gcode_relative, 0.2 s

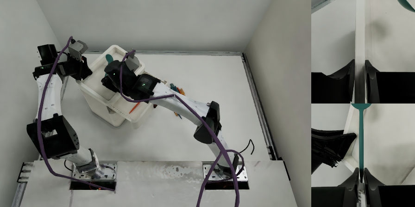R 304 233 312, 72 51 -47, -2 -66 -75, 5. L 392 333 266, 71 -48 -52, -55 -83 2, 16. Camera -182 37 964, 50 -1 -87, 0 -100 2

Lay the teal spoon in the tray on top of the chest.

T1 G91 G1 X-1.0 Y2.6 Z-7.3 A-0.6 B0.6 C0.3 S0.0
T2 G91 G1 X0.0 Y0.0 Z0.0 A0.0 B0.0 C0.0 S0.0
